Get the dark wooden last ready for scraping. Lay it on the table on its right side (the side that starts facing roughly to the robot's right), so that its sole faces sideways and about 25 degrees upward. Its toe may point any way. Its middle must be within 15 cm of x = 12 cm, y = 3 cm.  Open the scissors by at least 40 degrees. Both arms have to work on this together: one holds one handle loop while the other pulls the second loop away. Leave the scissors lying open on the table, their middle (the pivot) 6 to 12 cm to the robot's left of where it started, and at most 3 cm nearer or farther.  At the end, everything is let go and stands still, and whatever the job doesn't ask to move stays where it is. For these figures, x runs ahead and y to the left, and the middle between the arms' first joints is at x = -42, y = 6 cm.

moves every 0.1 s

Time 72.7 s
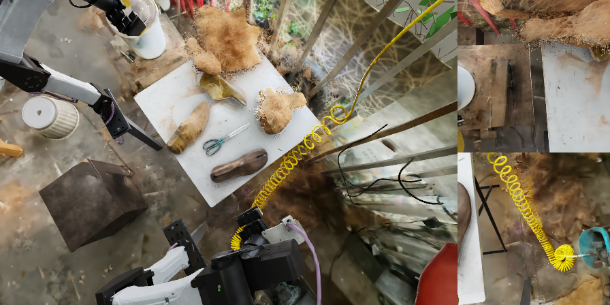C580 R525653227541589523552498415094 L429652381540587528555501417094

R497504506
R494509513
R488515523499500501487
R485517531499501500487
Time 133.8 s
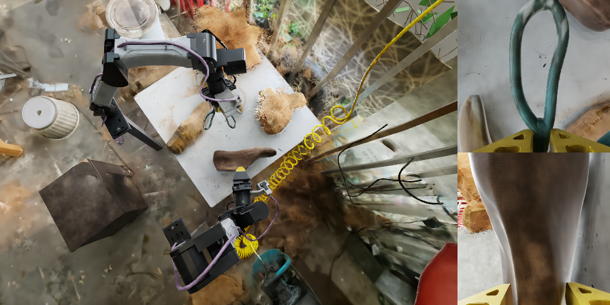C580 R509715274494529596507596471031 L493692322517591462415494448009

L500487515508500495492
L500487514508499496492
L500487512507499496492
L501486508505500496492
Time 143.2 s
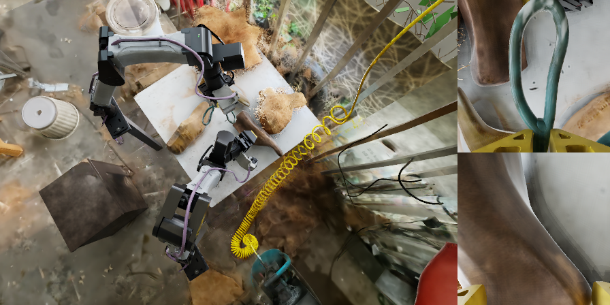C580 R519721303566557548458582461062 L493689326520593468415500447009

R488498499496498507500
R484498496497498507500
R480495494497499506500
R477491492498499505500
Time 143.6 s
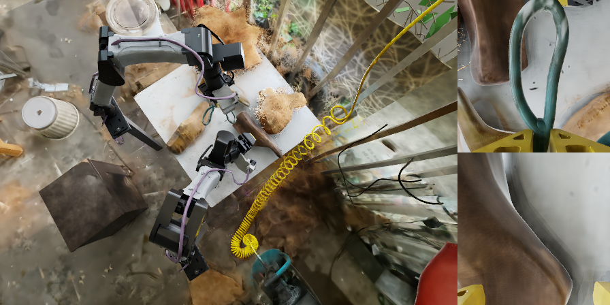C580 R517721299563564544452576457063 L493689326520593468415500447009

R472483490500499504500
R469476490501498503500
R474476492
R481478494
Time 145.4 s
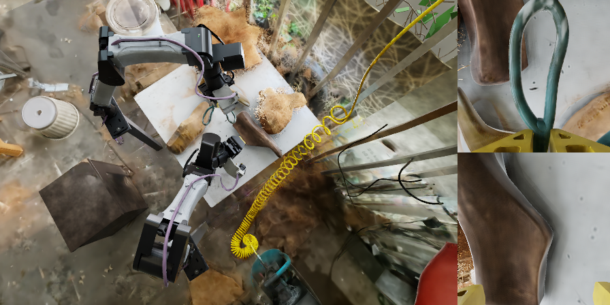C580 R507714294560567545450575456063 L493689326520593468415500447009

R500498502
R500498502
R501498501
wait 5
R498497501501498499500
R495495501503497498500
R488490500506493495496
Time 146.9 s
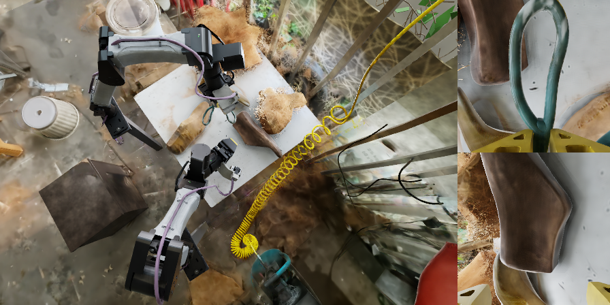C580 R500706293559553561463585462054 L493689326520593468415500447009

R473477504515480488495
R472476506516479487493
R471474507517478487495
R470475510517478488493
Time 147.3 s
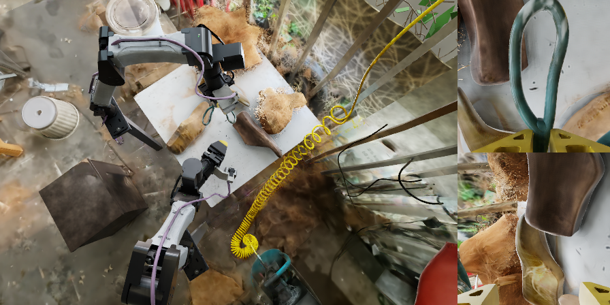C580 R493701293552536577479593471046 L493689326520593468415500447009

R470474513517477489495
R469473519518476490493
R468476522517476491495
R471485519513479492493
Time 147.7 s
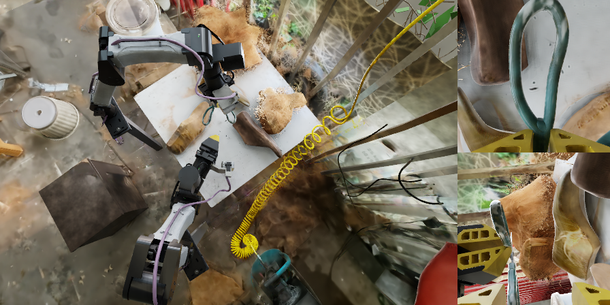C580 R487692299540518590490598485037 L493689326520593468415500447009

R475490514510482493495
R479492510508485494500
R482495508506487495500
R484498507505488496500
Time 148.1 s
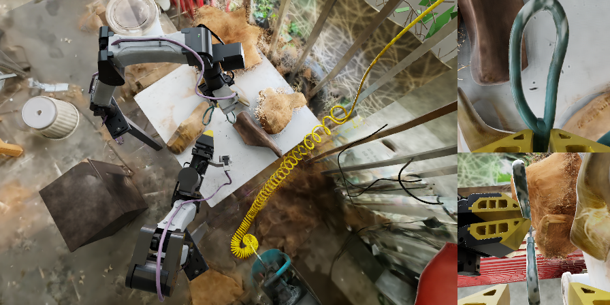C580 R483689302530508595495600493034 L493689326520593468415500447009

R487501505503491497500
R488501505502491497500
R488500505503491496500
R489501505502492496500
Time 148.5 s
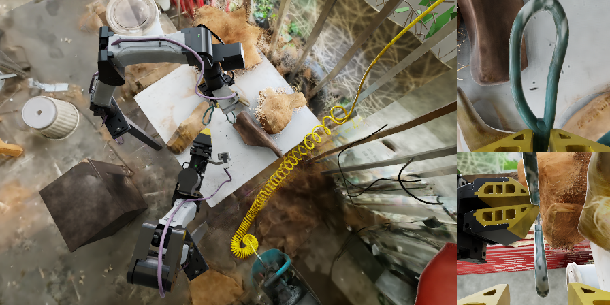C580 R481687303525504597497600497034 L493689326520593468415500447009

R491503504501493497500
R493503503501495497500
R494503502500496498500
R495504502500496498500
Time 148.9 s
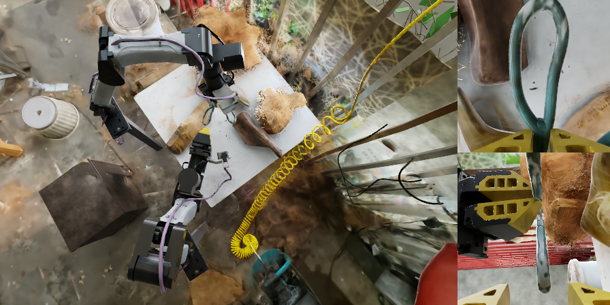C580 R480687304523503597498600498034 L493689326520593468415500447009

R495505502499496498500
R496505502499497498500
R498503501
hold
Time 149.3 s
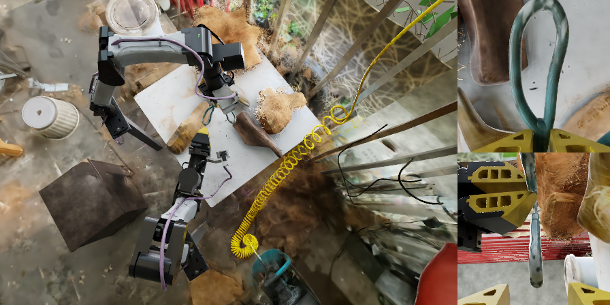C580 R478688304520503598499600497034 L493689326520593468415500447009

hold
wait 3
R501501502
R501501504
R501500509500501500492
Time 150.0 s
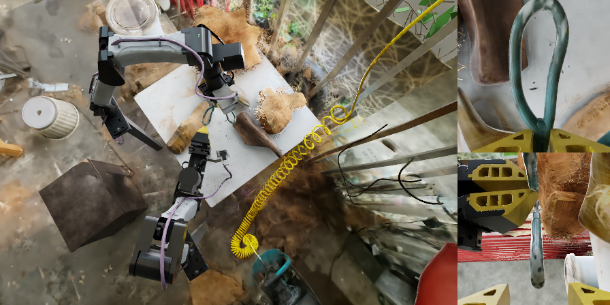C580 R478688305519503598500600497032 L493689326520593468415500447009

R502500512500502500492
R502500511
R501501509499503500495
R501502508499503501495
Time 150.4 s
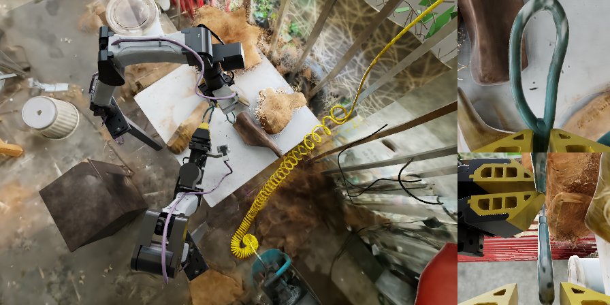C580 R479687309520501598500600499023 L493689326520593468415500447009

R502504508498503501500
R503505508498503501500
R502505507498503501500
R502505507498503501500
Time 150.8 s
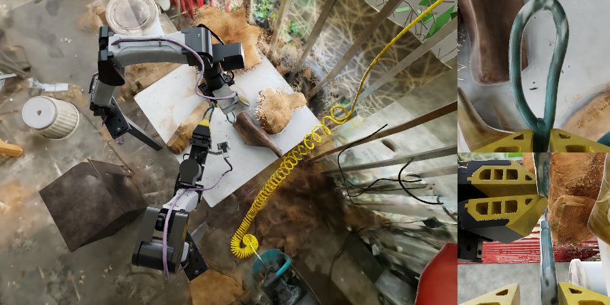C580 R479687311521501598500600499022 L493689326520593468415500447009

R501505505498503501500
R501505502497503501500
R501505501497502501500
R501505500498502501500
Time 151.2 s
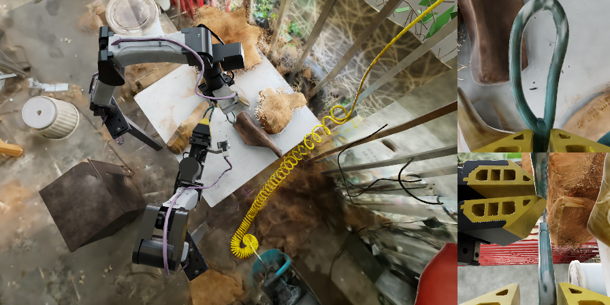C580 R479687312522501598500600499022 L493689326520593468415500447009

R501504500
R501504500
R500504500
R500504500
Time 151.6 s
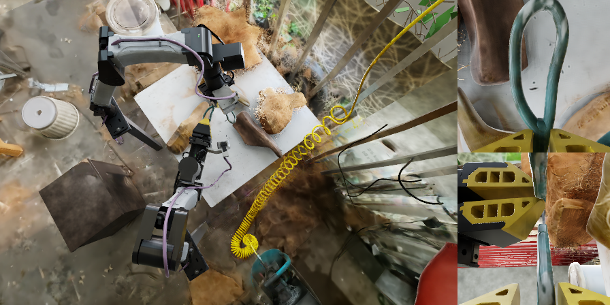C580 R479687312523501597500600499022 L493689326520593468415500447009

R500503500
R500502500
hold
hold
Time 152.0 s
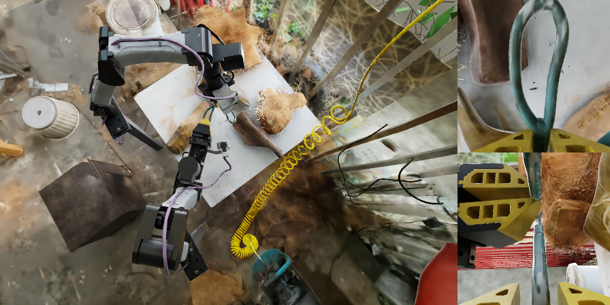C580 R479688312523502597500600498022 L493689326520593468415500447009

hold
hold
R500501500500500500489
R500501500500500500489
R500501500500500500483
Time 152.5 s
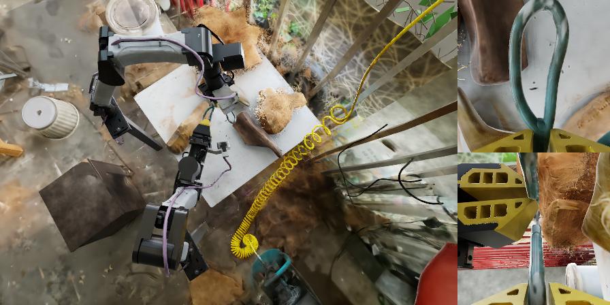C580 R479688312523503597500600497010 L493689326520593468415500447009

R500499500500500500489
R500500500500500501491
R501500499500500501491 L502499499
R501500499500500501491 L502499500
L502499500
L502499500
L502499500
L502499500
L502499500
L502499500
L502499500
L502499500
L502499499
L502499499
L502499500
L502499500
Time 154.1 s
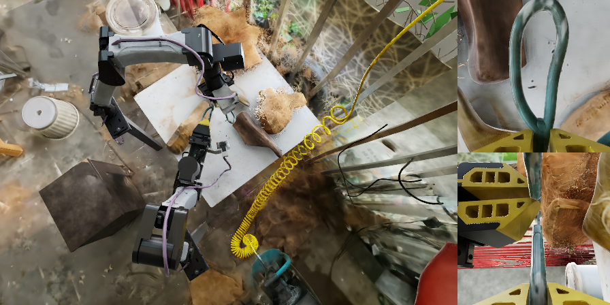C580 R479688312523503597500600497009 L493689326519593469415500447009

L502499499
R498500501500503500491 L502499499
R496500502500505500491 L502499500
R494500503500510500491 L502499500
R492500505500514500491 L502499500
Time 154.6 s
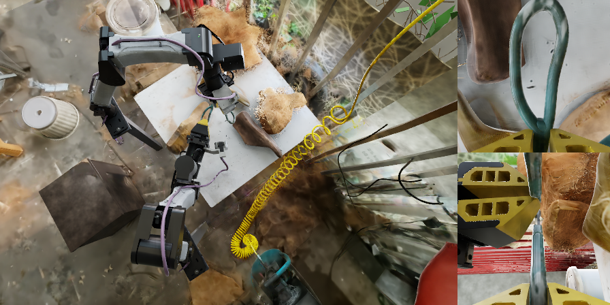C580 R478688313528503596500600497009 L492689326519593468415499447009

R494500505500512500491 L503499500
R496500505500512499491 L503499501
R496501506500511499491 L503499501
R495501507501511499491 L503500501
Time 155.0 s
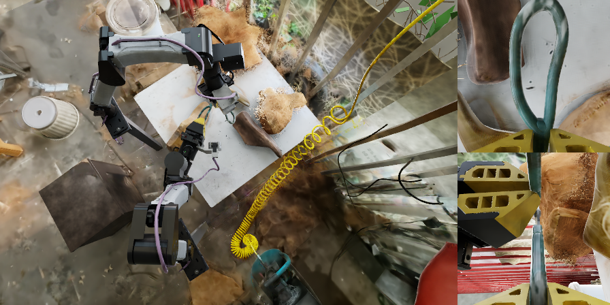C580 R475688314538503592500600497009 L492688326519593468415499447009

R495501507500512499491 L503500501
R495501507500512499491 L502500501
R496501506500510499491
R497501505500507499491
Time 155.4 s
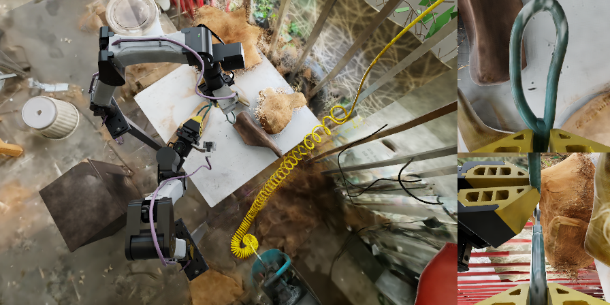C580 R474688315548503588500600497009 L493688326520593468415500447009

R498501504500505499491
R498501504500503499491
R498501504
R498501503
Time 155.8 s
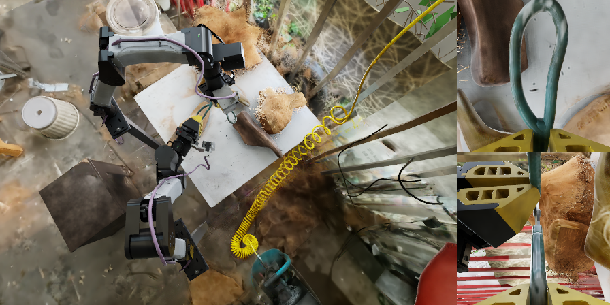C580 R474688315550503587500600496009 L493688326521592468415500447009

R498502503
R498502503 L498501501
R498501502 L498501500
R498501501 L498501500
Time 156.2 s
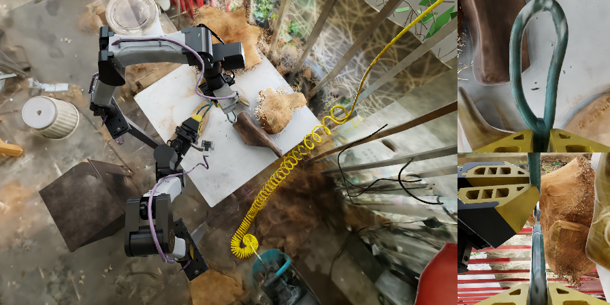C580 R474688316551503586500600497009 L494688326521593469415501447009

L498501499
L498501499
L498500499
L498500499
L498501499
L498500499
R499501500500500500520 L498501499
R499501500500500500519
R500500500500500500516 L498500500
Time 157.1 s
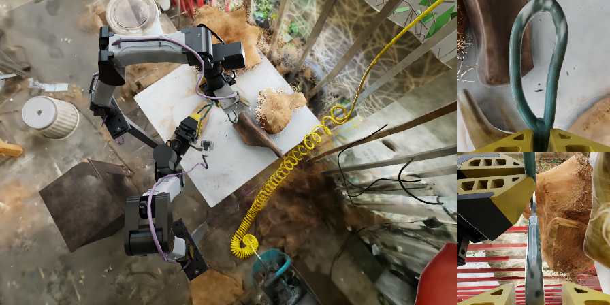C580 R473689316550503586500600497027 L495688326522592469415503447009

R503498499 L495501499
R504497499 L494501499
R504497499 L494501499
R501497495 L494501499
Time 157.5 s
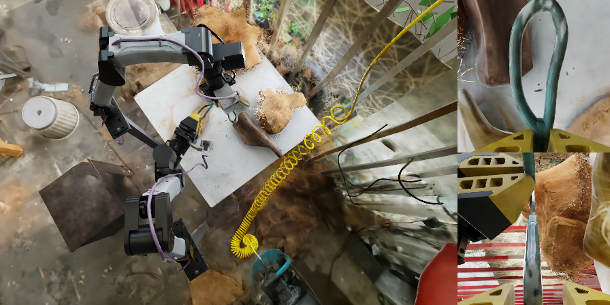C580 R473689316550503586500600497028 L494688326522592469415502447009

R498497491 L495501499
R494497480500499500500 L497501500
R492495470499498500500
R499488462497495502508
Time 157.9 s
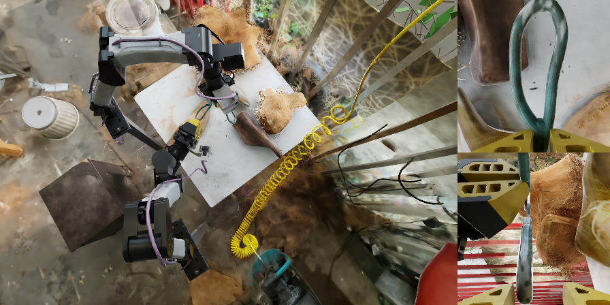C580 R471689310549505587500600495030 L493688326520593468415500447009

R507486459495493504508
R510491467494493504505
R516498470490492504506
R518509472484489504506
